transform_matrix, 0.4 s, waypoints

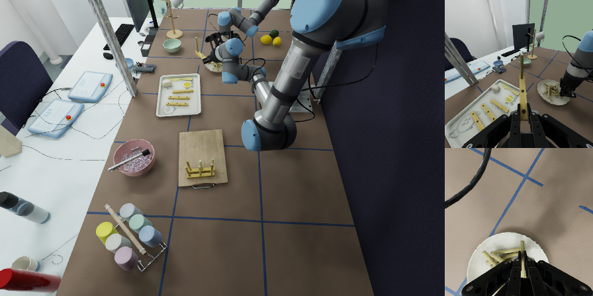R 396 -304 43, -5 -2 -100, -49 87 0, 8. L 494 -24 246, 48 -61 -63, -79 -62 0, 18. Camera 357 1109 1015, 3 -57 -82, -100 -4 -1
right matrix: -0.871 -0.488 -0.048 0.396 -0.488 0.873 -0.022 -0.304 0.053 0.004 -0.999 0.043; gripper: 0.008
left matrix: 0.388 -0.785 0.482 0.494 -0.495 -0.619 -0.610 -0.024 0.777 -0.002 -0.629 0.246; gripper: 0.018

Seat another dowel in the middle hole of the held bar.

right matrix: -0.975 -0.220 0.040 0.407 -0.214 0.970 0.115 -0.283 -0.064 0.103 -0.993 0.128; gripper: 0.000
left matrix: 0.392 -0.783 0.483 0.494 -0.498 -0.623 -0.603 -0.024 0.773 -0.004 -0.634 0.245; gripper: 0.000
